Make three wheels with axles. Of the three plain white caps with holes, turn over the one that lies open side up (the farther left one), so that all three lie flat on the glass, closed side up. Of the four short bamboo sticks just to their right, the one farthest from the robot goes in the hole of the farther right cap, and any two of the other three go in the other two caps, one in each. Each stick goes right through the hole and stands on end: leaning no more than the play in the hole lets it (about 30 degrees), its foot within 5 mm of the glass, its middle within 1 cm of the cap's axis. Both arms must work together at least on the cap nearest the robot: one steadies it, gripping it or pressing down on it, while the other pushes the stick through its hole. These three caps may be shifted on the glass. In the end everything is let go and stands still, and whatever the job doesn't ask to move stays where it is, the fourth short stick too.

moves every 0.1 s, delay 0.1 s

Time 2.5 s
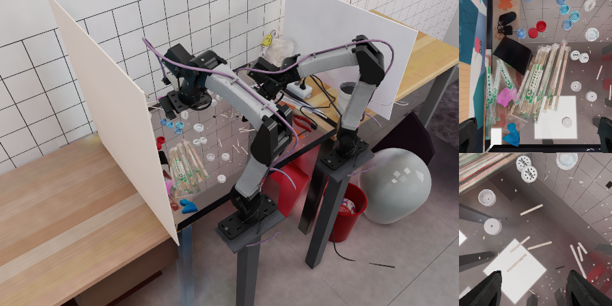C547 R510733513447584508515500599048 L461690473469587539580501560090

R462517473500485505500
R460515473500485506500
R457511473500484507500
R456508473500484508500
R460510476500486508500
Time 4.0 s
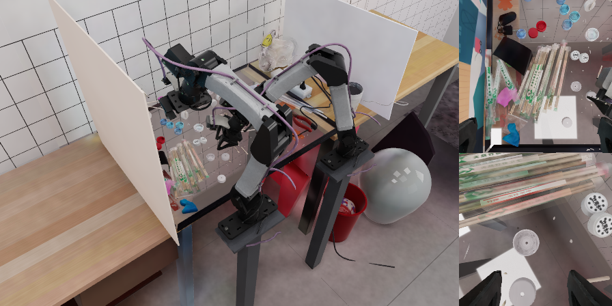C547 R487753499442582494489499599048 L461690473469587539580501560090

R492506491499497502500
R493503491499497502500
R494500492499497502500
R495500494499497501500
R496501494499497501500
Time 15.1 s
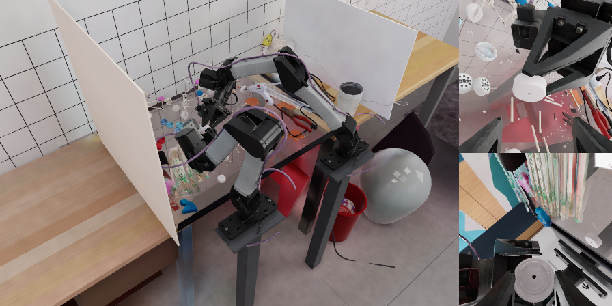C547 R477739505461542418568573505028 L480737496516531594573433510052

R504496501495500501500 L501499501
R504496501495500501500 L501498501
R504497501495500501500 L501498501
R504496501495500501500 L501498501
R504497501495500501500 L501498501
R504497501495500501500 L501498501
R504497501495500501500 L501498501
R504497501495500501500 L501498501
R504497501495500501500
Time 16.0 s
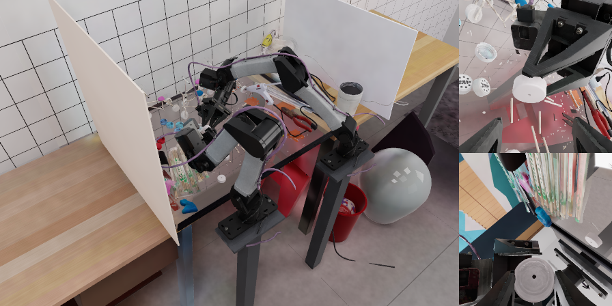C547 R477739505461542418568573505028 L480737496516531594573433510052

R504497501496500500500
R504499500497500499500
R503501498
R502502498
R502502498
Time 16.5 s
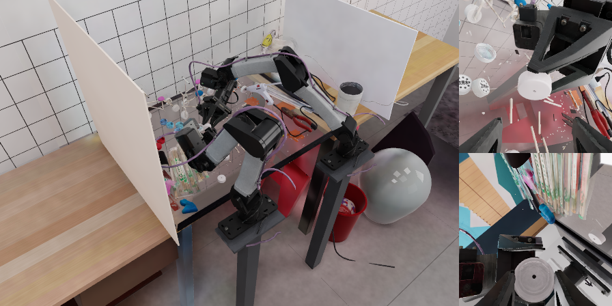C547 R478738505460539417567574503028 L480737496516531594573433510052

R502502498 L499499505
R502502498 L498500510
R502502498 L498500509
R502502498 L496502509
R502502498 L494503509
R501502498 L493503510
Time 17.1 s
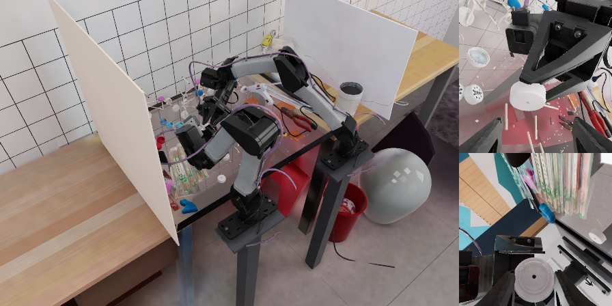C547 R478738505460539417567574502028 L480736500518529594574433507052

R501502499 L493504510
R501502499 L493503509
R501502499 L493504509
L493504507
L494504504
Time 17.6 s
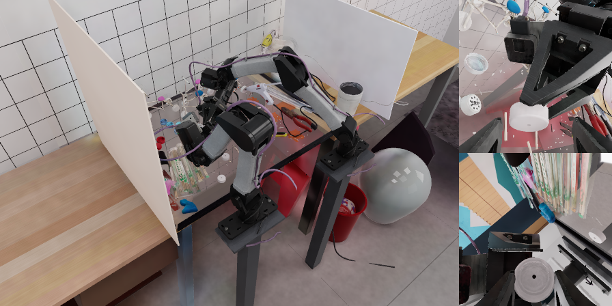C547 R478738505461539417568574502028 L479736503519529594574433506052

L495504502
L496504501
L496504500
L497505500
L497505500
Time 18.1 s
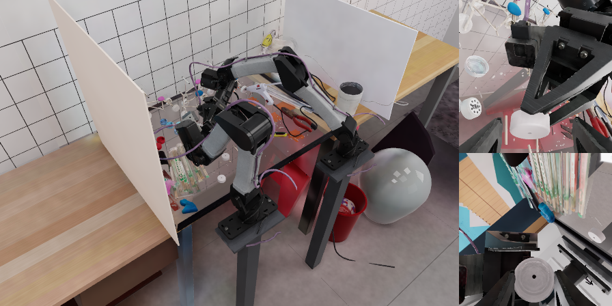C547 R478738505461539417568573502028 L479736504518529594574433507052

L496505500
L497505500
L497505500
L496505500
L497505500
L496505500
L496505500
L496505500
L497505499
L497504499
L497504499
L497504499
L498503499
L498504499
L497503499
L498503499
L498504499
L498504499
L498503499
L498503499499499500495
L498503499499499500495
L498503499499499500494
L498503499499499500494
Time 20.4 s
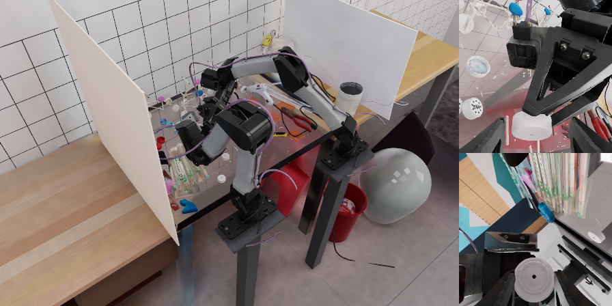C547 R478738505461539417568573502028 L479736504517529594574433507048

L498503499499499500494
L498503499499499500494
L498503500499499500494
L499503500499499500494
L499502500499500500494
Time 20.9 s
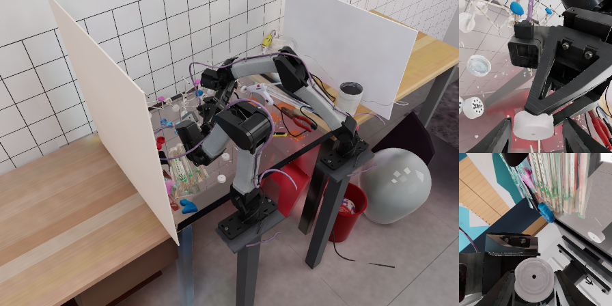C547 R478738505461539417568573502028 L478737504517530594573433508037

L499501500500500500494
L500500500500500500494
L501500500500500500494
L501499500500500500494
L501499499500500500495
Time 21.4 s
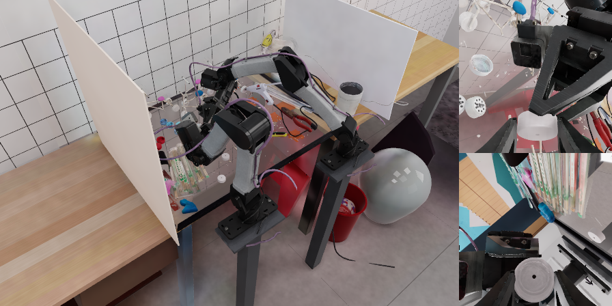C547 R478738505461539417568573502028 L478737504517531594573433509030

L500499499500500500495
L500499499500500500507
hold
hold
hold
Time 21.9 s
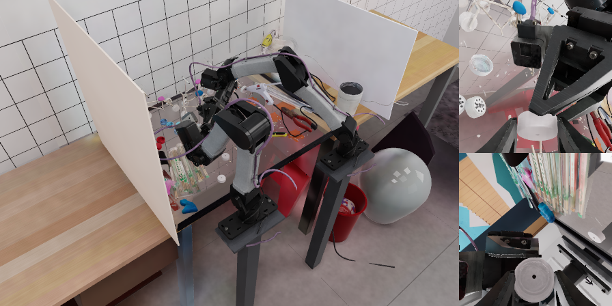C547 R478738505461539417568573502028 L478737504517531594573433509030

R500500500500500501519
R500500500500500500519
R500499500500500500512
R499498500
R499498500
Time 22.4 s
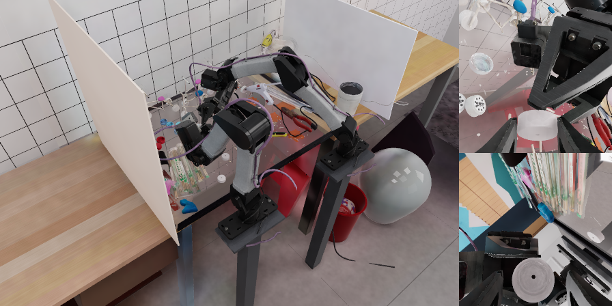C547 R478739505461539416568573502046 L478737504517531594573432509030

R499498501
R499499510 L501499498494497497500
R498499519 L501500495487494493500
R503501524502501498495 L499502492481491491500
R511501525505502495495 L500508490477490488500
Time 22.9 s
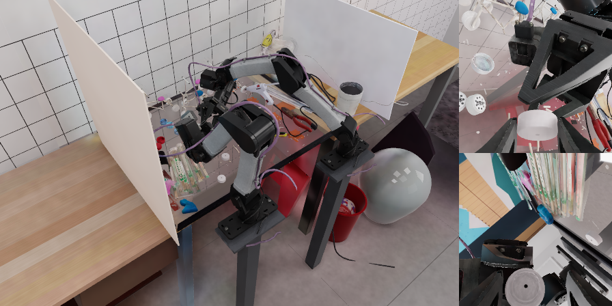C547 R477740508461539416568574502046 L478734504515534593572432514030

R522504517509503488494 L502518486473488485500
R526507511514503484494 L504522484471488483500
R530507508517504482494 L503526484471487482500
R530500509520505482494 L501528486472486483500
R527495512522505483494 L500532489472486483500
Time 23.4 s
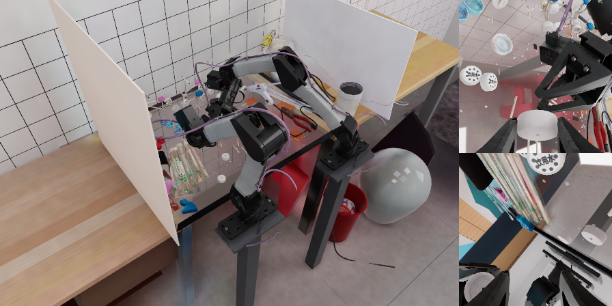C547 R486747513466551421580560504036 L477734502510555583561431539030

R526497514523505483494 L500535492471486483500
R527502514523506482494 L498535495471486484500
R529506513523506481494 L498534495472486485500
R529505512523506481494 L498533494472486485500
R527503513524506481500 L499533493472486485500
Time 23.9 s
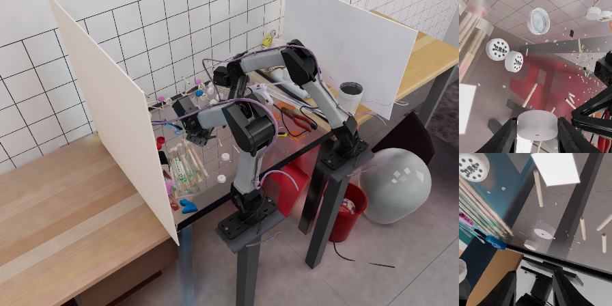C547 R497750516476572435592539510025 L476742503511576565544438565030

R523502512524506481500 L500531492471486485500
R519503512524506481500 L501531491471486486500
R513504510523507481500 L503527488471486486500
R510504509523507480500 L504525486471485485500
R508505509519507483500 L505523484470485485500
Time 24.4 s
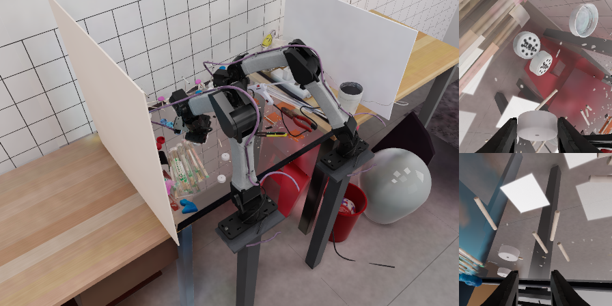C547 R504755517491587452598517512023 L474749506515588545528452583030

R506508510516506486500 L507522483470486485500
R507516510512505489500 L509521481469486485500
R507520509509504492500 L511521480469487485500
R504514507507503495500 L511517479474490488500
R503508505506502496500 L512517478474490487500
